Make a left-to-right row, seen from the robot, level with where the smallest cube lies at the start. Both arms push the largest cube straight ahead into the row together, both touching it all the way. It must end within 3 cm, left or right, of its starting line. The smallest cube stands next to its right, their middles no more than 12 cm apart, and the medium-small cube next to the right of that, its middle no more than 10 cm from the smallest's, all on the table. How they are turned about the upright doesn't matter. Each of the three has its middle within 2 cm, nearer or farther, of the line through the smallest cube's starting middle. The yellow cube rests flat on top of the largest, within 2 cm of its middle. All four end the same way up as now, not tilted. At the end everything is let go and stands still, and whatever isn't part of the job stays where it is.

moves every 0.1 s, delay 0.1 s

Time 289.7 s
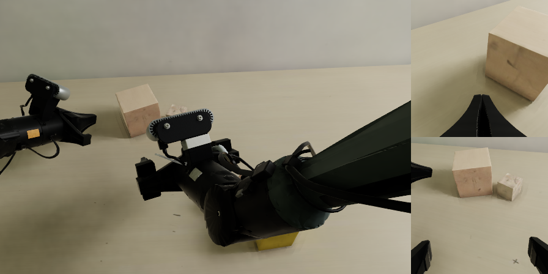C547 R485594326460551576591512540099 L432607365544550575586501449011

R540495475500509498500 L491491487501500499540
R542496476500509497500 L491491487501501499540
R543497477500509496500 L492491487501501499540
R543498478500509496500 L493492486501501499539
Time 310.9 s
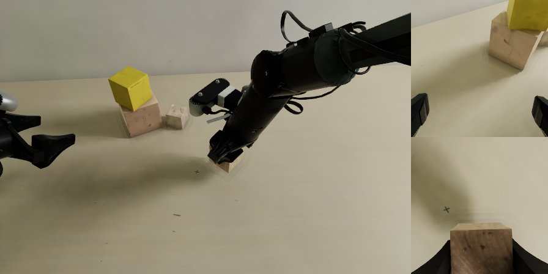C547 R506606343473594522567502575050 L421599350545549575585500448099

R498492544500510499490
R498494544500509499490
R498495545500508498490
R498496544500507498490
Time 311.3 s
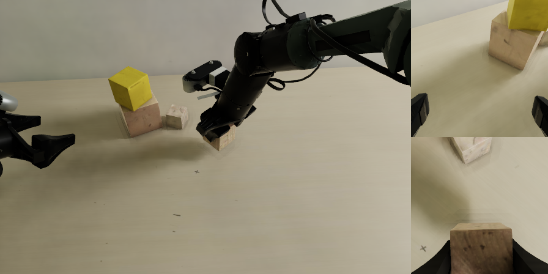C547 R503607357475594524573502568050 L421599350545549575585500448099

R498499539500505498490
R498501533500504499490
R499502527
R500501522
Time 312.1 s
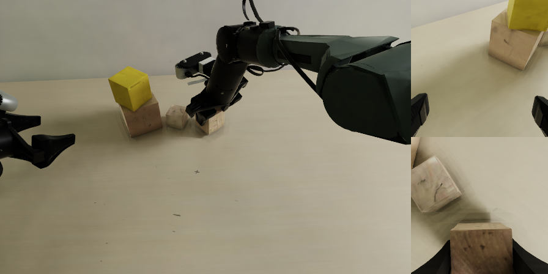C547 R499612371477594524576502565050 L421599350545549575585500448099

R505499509
R506499508
R506499509
R506501509
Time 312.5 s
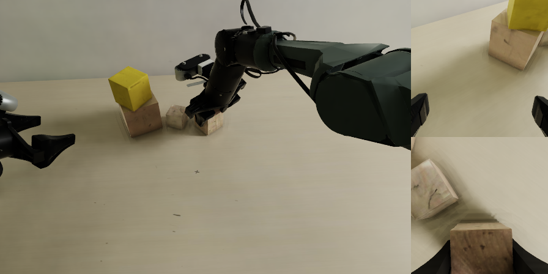C547 R498614373477594524576502565050 L421599350545549575585500448099

R506500507
R507500504
R508500502
R508500502
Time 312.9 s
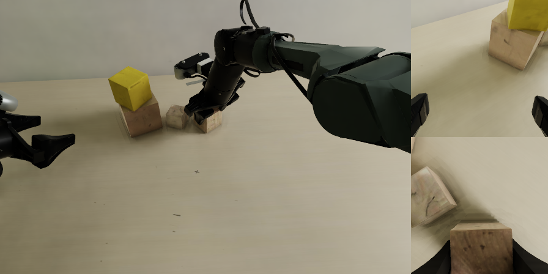C547 R498614374476594525576502565050 L421599350545549575585500448099

R508500502
R508500502
R508500502
R507500502
R506500501
R503500500
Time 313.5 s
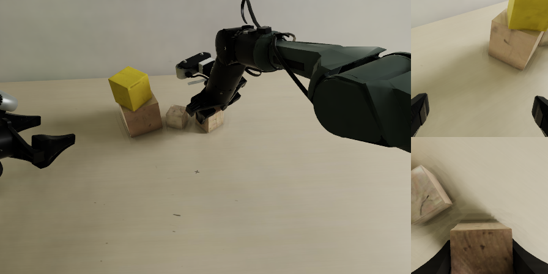C547 R499614375478594525577501564050 L421599350545549575585500448099

hold
hold
hold
R500500499500500500535
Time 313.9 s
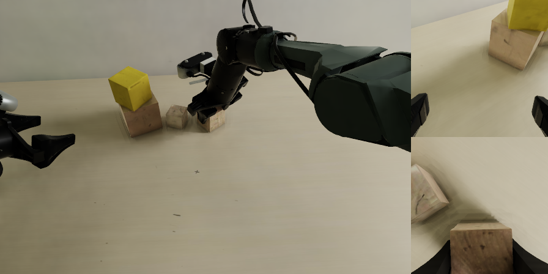C547 R500614375478594525577501564050 L421599350545549575585500448099

R500500499500500500535
R500500499500499500530
R498499500501499500510
R497499500
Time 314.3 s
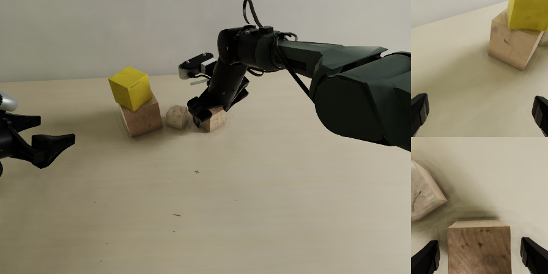C547 R500614374479594525577501564084 L421599350545549575585500448099

R497499500
R497498500
R500485498
R503472495
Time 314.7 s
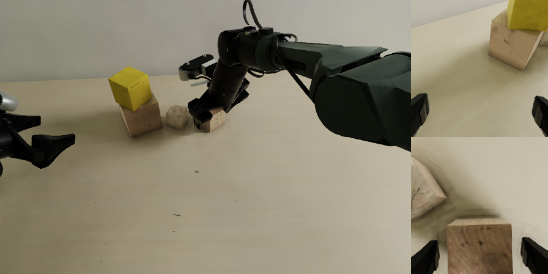C547 R501615374479595524577501564084 L421599350545549575585500448099

R510457489
R515447483
R524449475501500500516
R530453471500500500516
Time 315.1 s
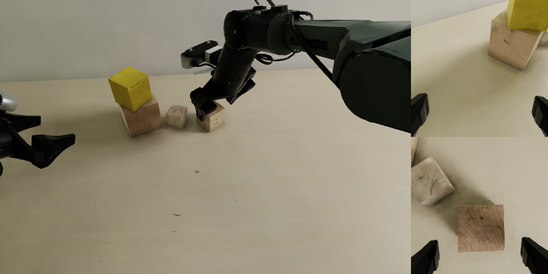C547 R504601369478594525577500564091 L421599350545549575585500448099

R523471479500500500509
R512484491
R504494498
R501497500
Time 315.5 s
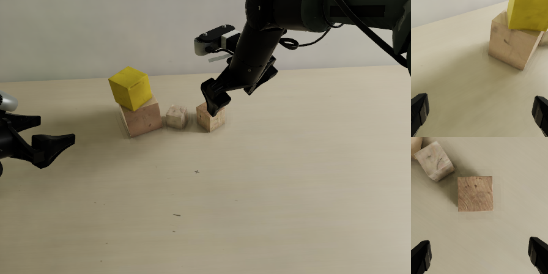C547 R510594363479595525577500564099 L421599350545549575585500448099

R500497501
R500495502
R500496502
R500496501
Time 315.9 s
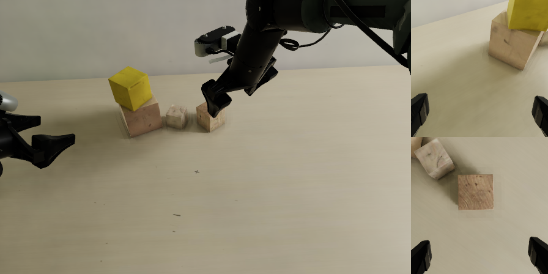C547 R511594363479595525577500564099 L421599350545549575585500448099

R499498501
hold
hold
hold
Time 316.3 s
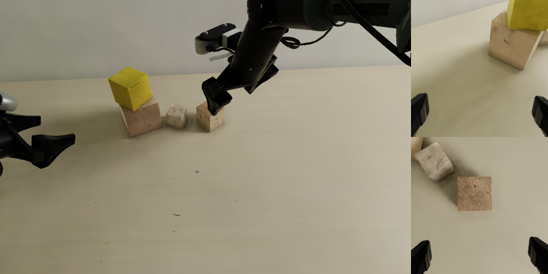C547 R510593364479594526577500564099 L421599350545549575585500448099

hold
hold
hold
hold
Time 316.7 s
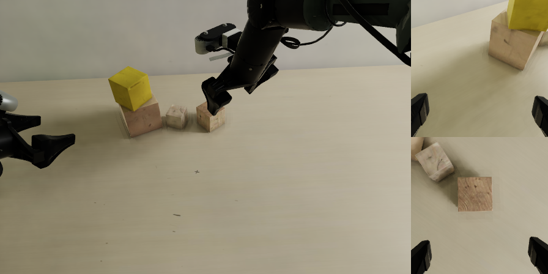C547 R510593364479594526577500564099 L421599350545549575585500448099

hold
hold
hold
hold
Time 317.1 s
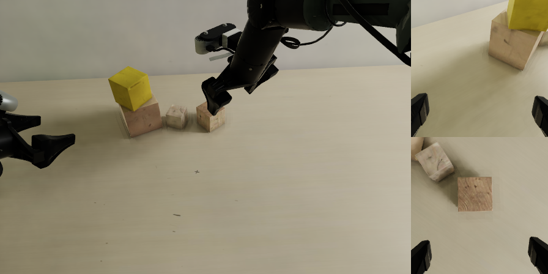C547 R510593364479594526577500564099 L421599350545549575585500448099

hold
hold
hold
hold
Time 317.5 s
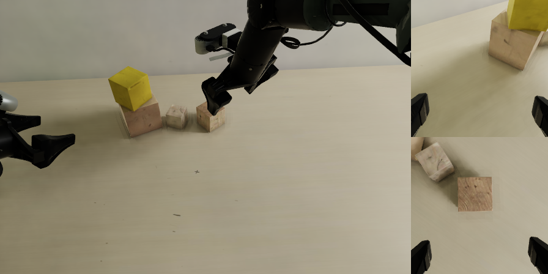C547 R510593364479594526577500564099 L421599350545549575585500448099

done
